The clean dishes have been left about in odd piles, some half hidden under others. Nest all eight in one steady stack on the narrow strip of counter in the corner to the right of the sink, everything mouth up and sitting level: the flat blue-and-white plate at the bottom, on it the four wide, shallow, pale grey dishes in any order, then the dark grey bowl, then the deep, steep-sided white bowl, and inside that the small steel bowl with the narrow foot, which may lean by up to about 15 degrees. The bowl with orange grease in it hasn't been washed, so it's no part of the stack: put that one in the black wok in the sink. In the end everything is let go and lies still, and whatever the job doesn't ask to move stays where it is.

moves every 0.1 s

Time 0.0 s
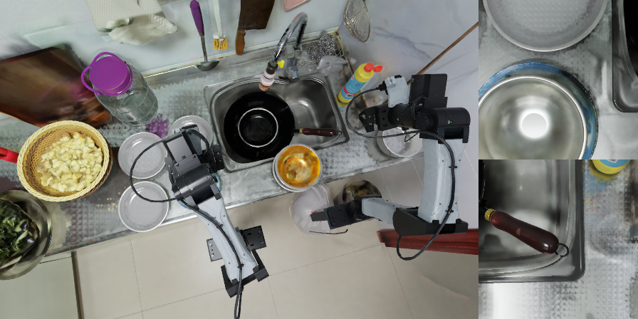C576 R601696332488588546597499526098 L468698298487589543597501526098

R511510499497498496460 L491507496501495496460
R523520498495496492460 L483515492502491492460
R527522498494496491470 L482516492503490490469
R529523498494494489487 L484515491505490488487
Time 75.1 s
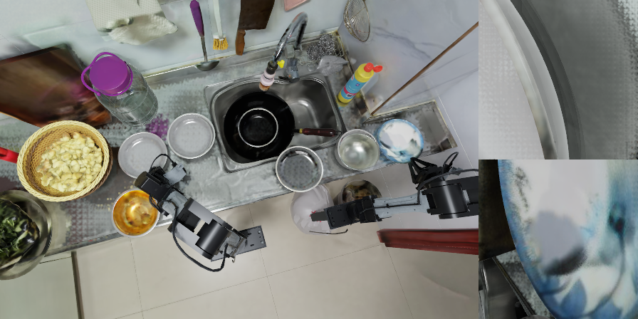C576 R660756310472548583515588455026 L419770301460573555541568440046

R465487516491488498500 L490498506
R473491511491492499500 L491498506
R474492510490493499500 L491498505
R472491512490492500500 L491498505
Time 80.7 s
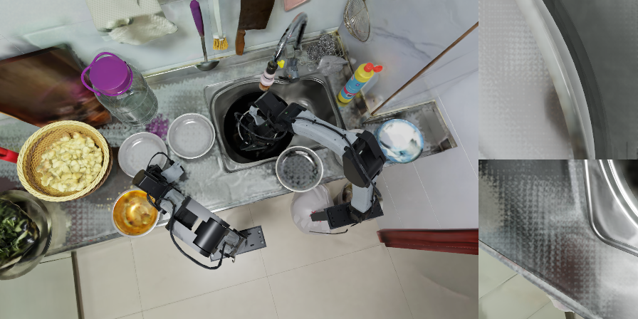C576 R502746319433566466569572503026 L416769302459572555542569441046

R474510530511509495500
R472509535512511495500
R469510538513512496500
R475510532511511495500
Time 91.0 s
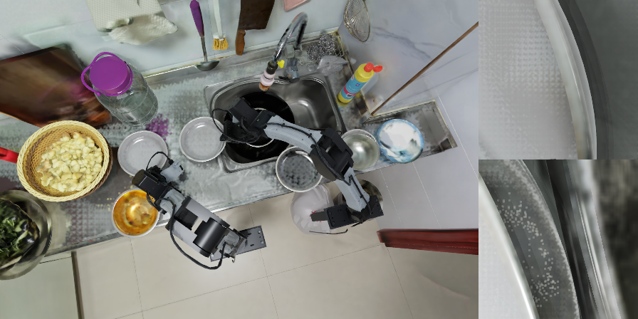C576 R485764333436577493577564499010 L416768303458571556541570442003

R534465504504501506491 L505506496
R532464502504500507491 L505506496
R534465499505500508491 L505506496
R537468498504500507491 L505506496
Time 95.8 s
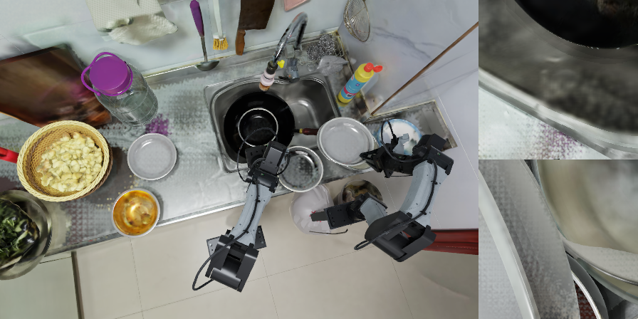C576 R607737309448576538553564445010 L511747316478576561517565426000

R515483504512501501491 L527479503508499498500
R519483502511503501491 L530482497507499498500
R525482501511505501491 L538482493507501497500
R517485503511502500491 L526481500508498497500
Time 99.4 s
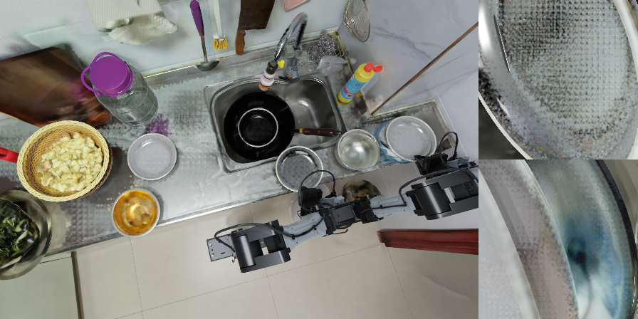C576 R666756312484576563518565426010 L557756284492573568502568427000

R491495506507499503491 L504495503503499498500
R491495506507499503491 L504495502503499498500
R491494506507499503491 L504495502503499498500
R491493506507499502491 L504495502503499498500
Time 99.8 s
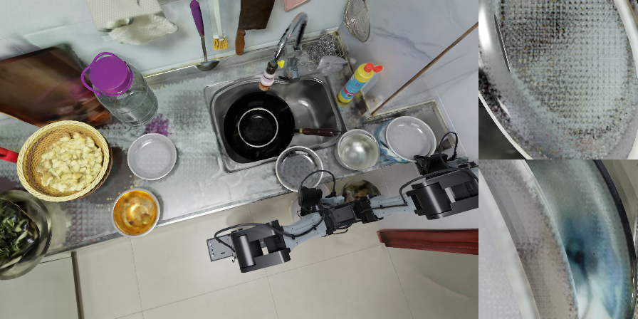C576 R666757312483576563517565426010 L557756284492573568502568427000

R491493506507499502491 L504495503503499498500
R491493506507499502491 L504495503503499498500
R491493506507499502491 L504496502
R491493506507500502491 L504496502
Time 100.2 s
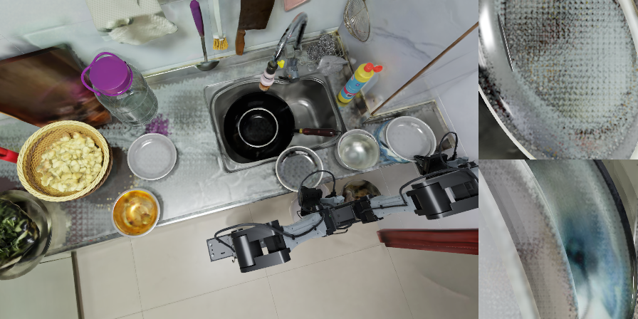C576 R665757312483576563517565426010 L557756284491573568503569427000

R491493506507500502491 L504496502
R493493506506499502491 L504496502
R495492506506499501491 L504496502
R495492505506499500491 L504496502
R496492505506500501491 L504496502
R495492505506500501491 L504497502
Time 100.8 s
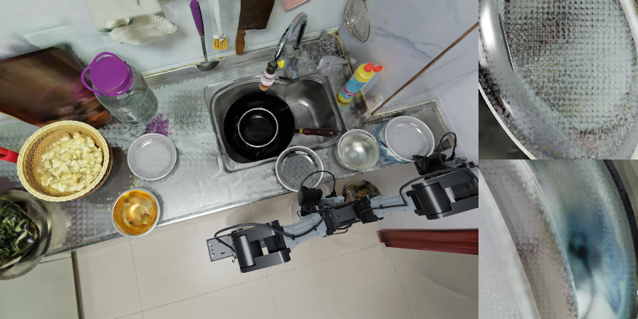C576 R665757313482575563516566427010 L557756284491572569503569428000

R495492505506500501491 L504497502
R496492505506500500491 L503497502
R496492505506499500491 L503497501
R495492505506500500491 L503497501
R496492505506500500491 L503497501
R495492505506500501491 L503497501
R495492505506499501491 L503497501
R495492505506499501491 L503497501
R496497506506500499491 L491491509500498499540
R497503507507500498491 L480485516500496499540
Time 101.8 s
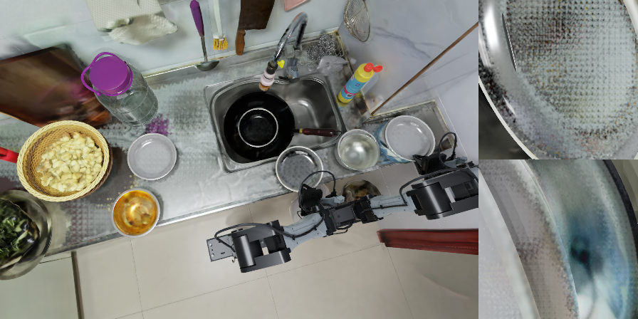C576 R665758313484575564518566427010 L557755285491572569504570428028

R496507508507500498491 L470480521500495499528
R493504506506499501491 L473484516499497500507
R492504506505499502491 L468491513498497502500
R493506505505499502491 L462495512497496504500
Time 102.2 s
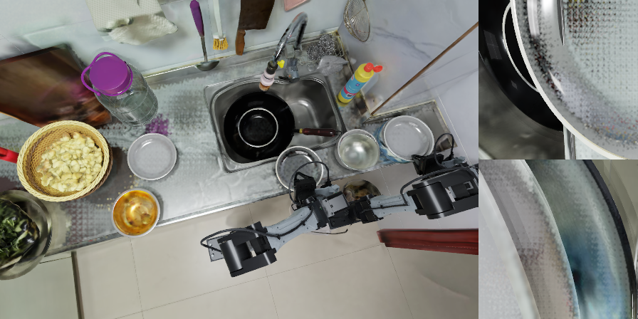C576 R666761314486574565520567428010 L550748292489570570512571431046

R493508505505499502491 L456493515496495503500
R492505504505500503491 L468495509496497502500
R492504504505500502491 L467499508495497503500
R493505504505500502491 L463502508495495503500
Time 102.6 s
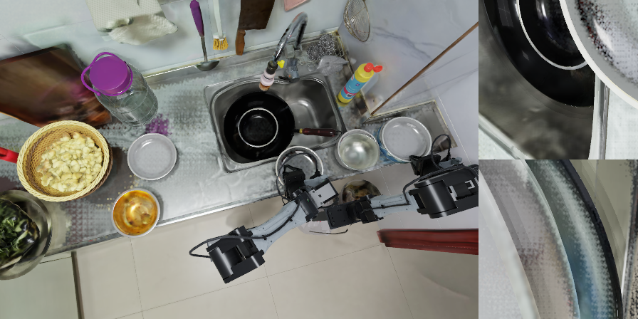C576 R666764314486574566520567429010 L540745298483570570518572432046

R493507504505499502491 L455501511495493503500
R493506503504499503491 L467502506495496502500
R492504502503500503491 L467504505495496502500
R493503500 L463507505495494502500
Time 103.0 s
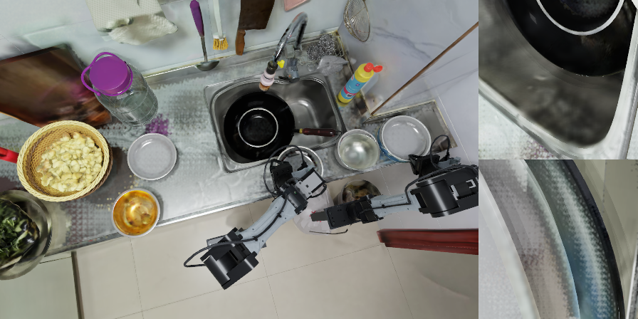C576 R666764315486572568520569431010 L528744302475570567524571434046

R493502500 L456506508496491501500
R493502500 L469505504496495500500
R493502500 L469507503496495500500
R493502500 L466510504496493500500
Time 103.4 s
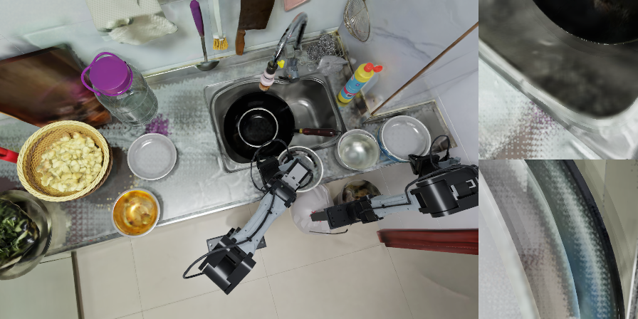C576 R666765315486572568520569431010 L517744306468570563531571437046

R493502500 L457511505496490500500
R493502500 L470509502496494500500
R494501500 L470510501496494500500
R497500500 L466511502496492499500
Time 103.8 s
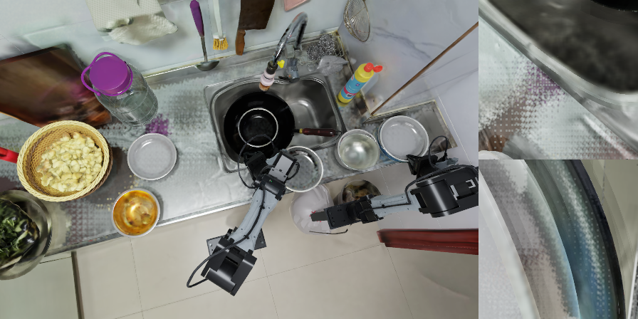C576 R664765315484571568519570431010 L507745309461570560537571441046

L457514502496489499500
L471513499495494499500
L471514498495495500500
L467516498495493499500
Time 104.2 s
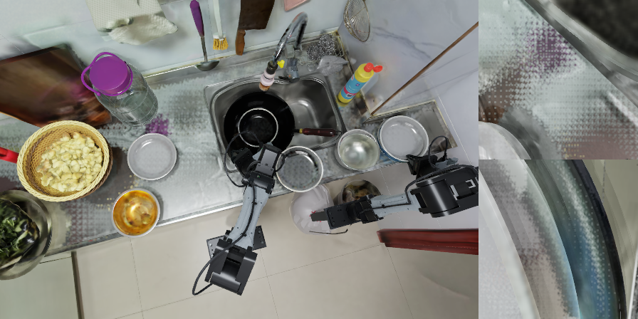C576 R664765315484571569518570431010 L494746311453570554546572448046

L458518498494491500500
L471516496494495499500
L472515495494496499500
L468515494494495499500
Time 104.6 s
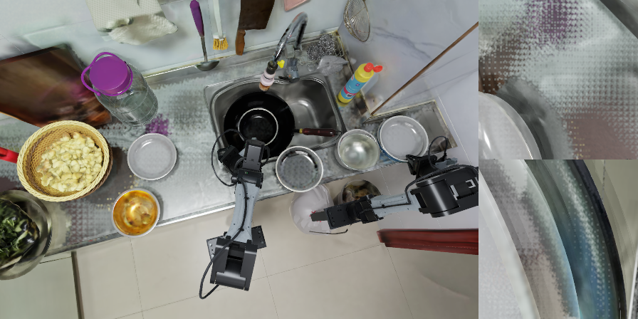C576 R664765315484571569518570431010 L483747312447570548552572454046

L459516494494492499500
L472516493494496499500
L473515491495497498500
L469514489495497498500
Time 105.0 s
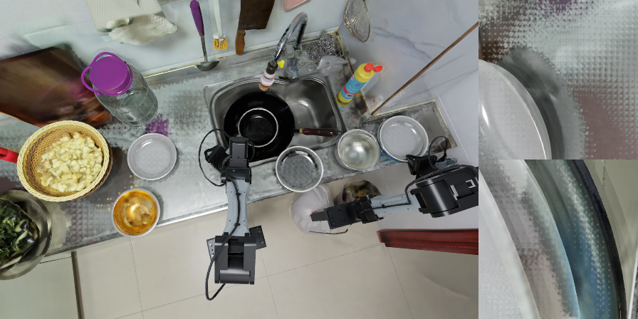C576 R664765315484571569518570431010 L471749312442570542556572459046

L460514487495495498500
L474514489495498498500
L475514488495500497500
L471514485495500497500
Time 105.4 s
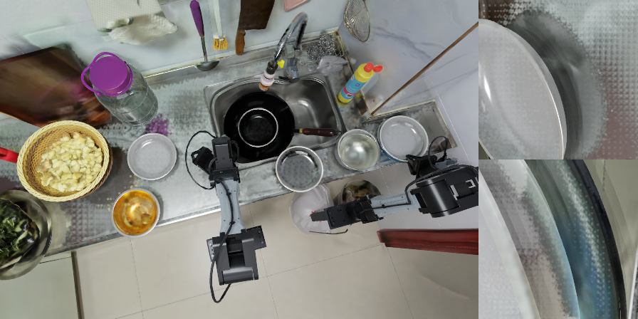C576 R664765315484571569518570431010 L459749310439569538559572464046

L466514483495498497500
L478514486495501497500
L484513489495502497500
L486513490496502497500
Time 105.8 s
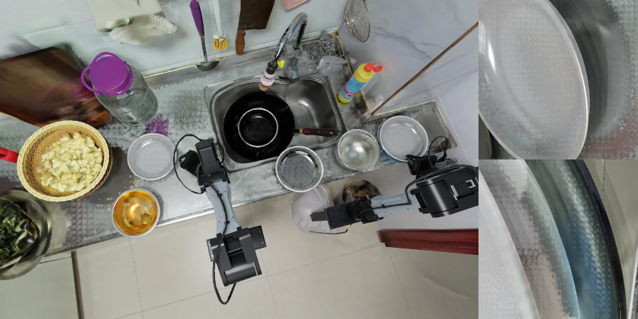C576 R664765315484571569518570431010 L449750307436569533561572466046

L485512490496502497500
L487512490497502497500
L490512491497503497500
L494512492497503497500
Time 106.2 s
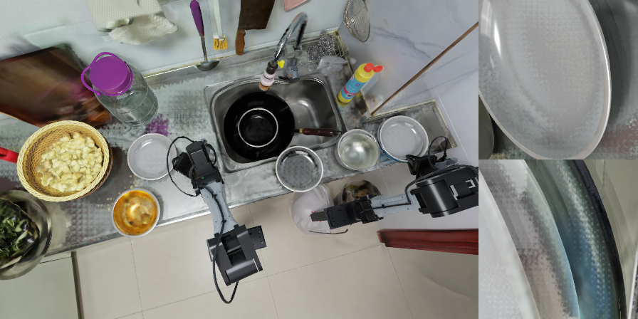C576 R664765315484571569518570431010 L444750305435569532561572468046

L495512493496503496500
L496512493497502496500
L495510494497502497500
L494508495498502497500
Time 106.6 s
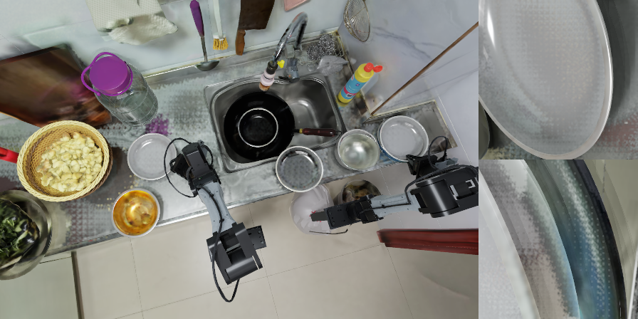C576 R664765315484571569518570431010 L442752304435570530562571467046

L496507496498503497500
L499506498499503497500
L501505499499503498500
L501505499500503498500
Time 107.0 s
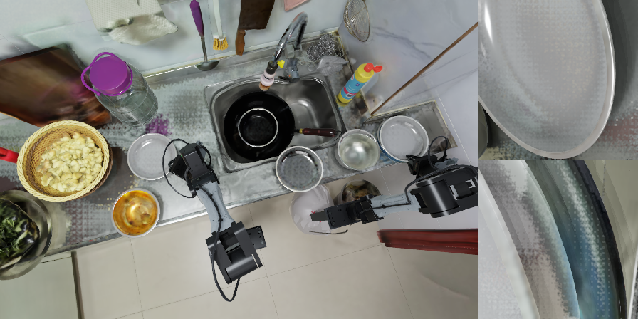C576 R664765315484571569518570431010 L440752303435570529562571467046

L501505499499503498500
L502506498499503497500
L502507497499503497500
L502507497499503497500
L502507497498503497500
L502507497498503497500
L502506497499503497500
L502506497499503497500
L502507497499502497500
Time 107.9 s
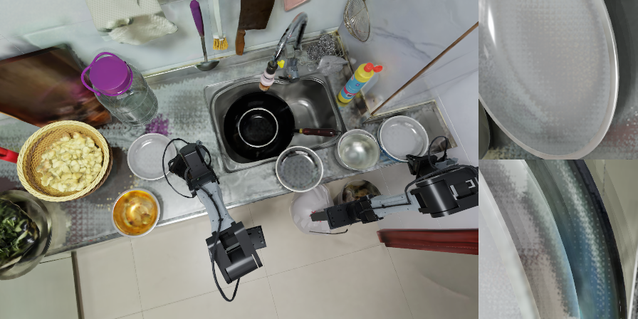C576 R664765315484571569518570431010 L440752303436570530562571467046

L502506497498502497500
L502506497498503497500
L501506497498503498500
L501506497498503498500
L501506497499502497500
L501506497499502497500
L502506497499502497500
L502506497499502497500
L502506497499502497500
L501506497499502497500
L501506497499502497500
L502506497499502497500
L502506497499502497500
R500500500500500500514 L498517499499502497500
R500500500500500500512 L493527501499502497500
R501500499500500500508 L491536500497503497500
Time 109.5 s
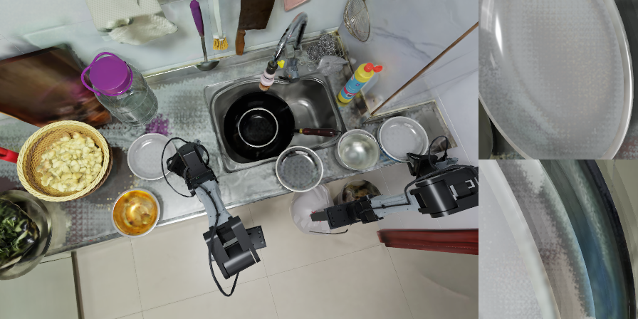C576 R664765316484570569518571432022 L438753306434568532562573470046

R501501497 L492540497495503496500
R503494489 L493534499496504496500
R504486481 L492528500496504496500
R510479476 L492523500497504496500
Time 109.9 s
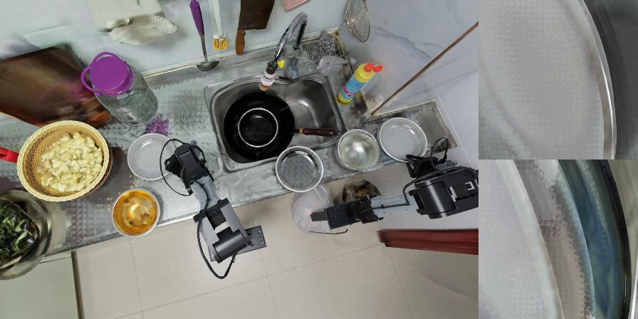C576 R662762312481569569514572432021 L434763307435570530562572468046

R516476475499499494500 L491520501497504496500
R503481487499491493500 L490516504499504497500
R489486498498484494500 L488513508500504498500
R477490507498479495500 L491506508501504498500
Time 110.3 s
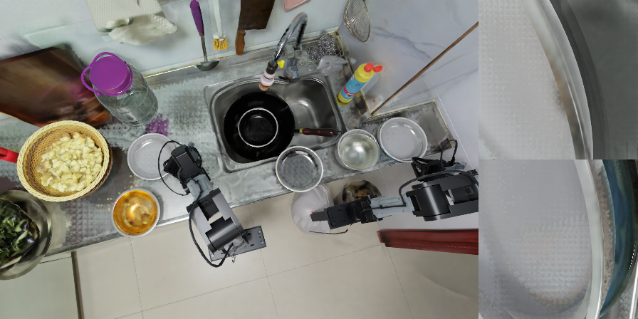C576 R660754309477568569519573434021 L431769307436572528563570467046

R471490511498476495500 L494501506501503498500
R477493509497480495500 L496498506501503499500
R477492508497481495500 L496498505501503499500
R473490507497480496500 L497499504501503499500
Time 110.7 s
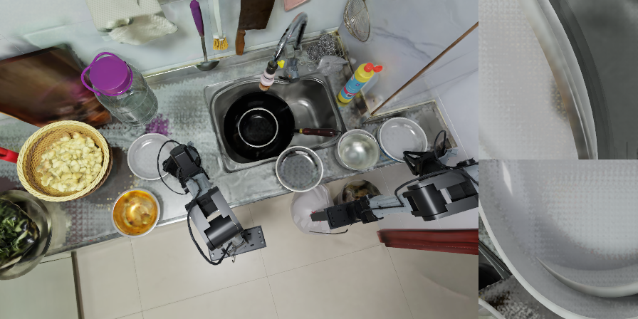C576 R650749314463568564532574441021 L430769307436572528563570466046

R477492505496482496500 L497499504501503498500
R476492505496481495500 L497499504501503498500
R473491505496480495500 L497499504501503498500
R477493503496482495500 L498499503501503499500
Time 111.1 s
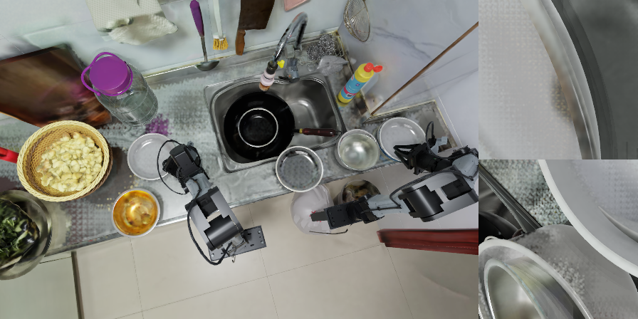C576 R640744318452567556543574448021 L430769307436572529563570467046

R478493502496482495500 L498499503501503499500
R478495501495482495500 L499500503
R478496501495482495500 L499499503
R488499499496487495500 L498499503
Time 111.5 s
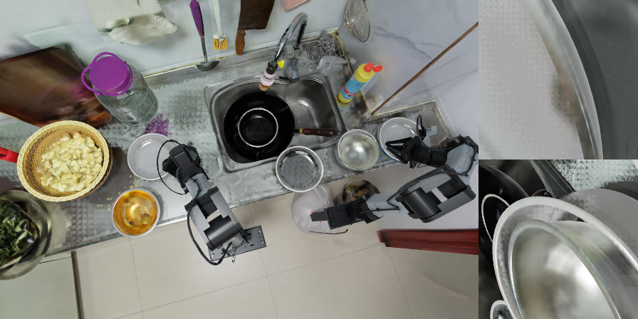C576 R631741320444568547552574456021 L430769308437572529563570466046

R491500497496489496500 L498499503
R491501496496490496500 L498499502
R490501497496489496500 L498500502
R492501496496490495500 L498499502
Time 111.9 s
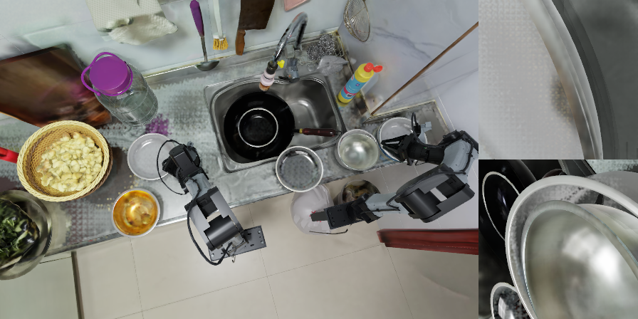C576 R627739320440568543555574460021 L430769308437572529563570466046

R494501496496491495500 L499500502
R495502496496492495500 L499500503
R496502496496492496500 L499500502
R496502496495492496500 L499499502
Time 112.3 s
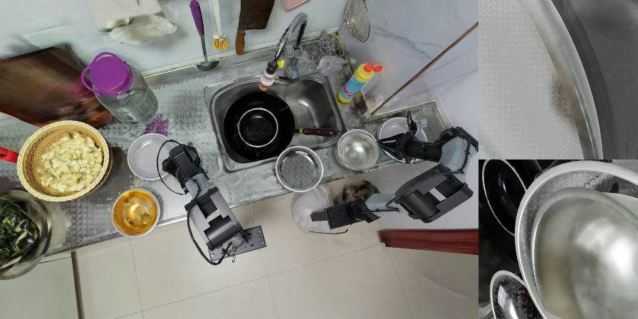C576 R624738321438568539557573464021 L430769308437572529563570466046

R498502496496493496500 L499499502
R500504496496495496500 L499499502
R502505495496496496500 L499499502
R503505495496496496500 L499499502
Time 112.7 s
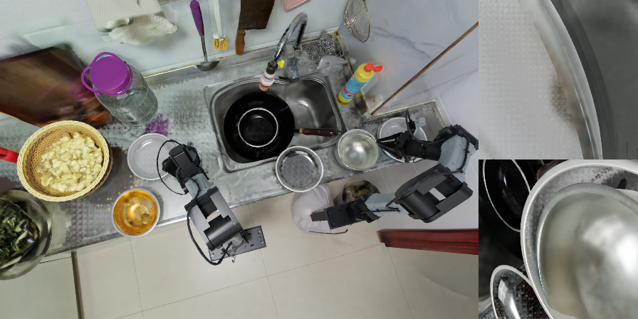C576 R622738321437568538559573465021 L430769308437572530563569466046

R503505495496497496500 L499499502
R503505495496497496500 L499499502
R503505495496497496500 L499499502
R503505495495497496500 L499499502
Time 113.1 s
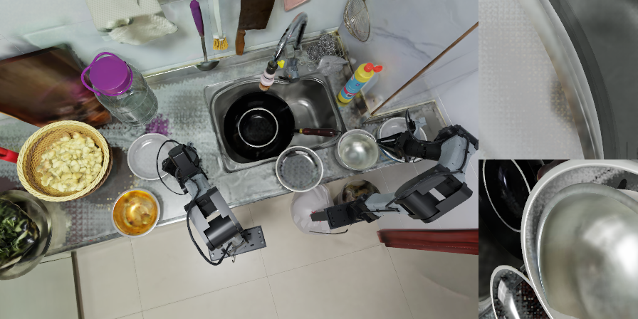C576 R622738321437568537559573465021 L430769308438572531563569465046

R503506495495497496500
R503505496496497497500
R503504497497498497500
R503504497497498498500
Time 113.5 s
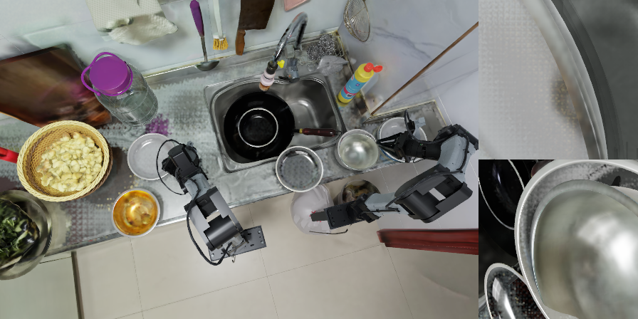C576 R623738321438570536560572465021 L430769308438572531563569465046

R502504497497498498500
R502504497497498498500
R502504497497498498500
R502504497497498498500
R502504497497498498500
R502503497497498498500
R502502498498498499500
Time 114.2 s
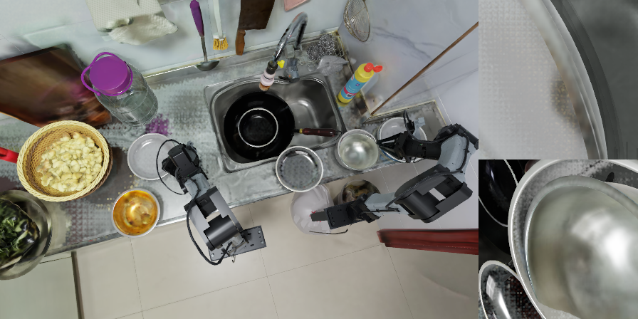C576 R623738320439571534562570465021 L430769308438572531563569465046

R502502499
R501502500
R501503500
R501503500
R501503500
R501503500
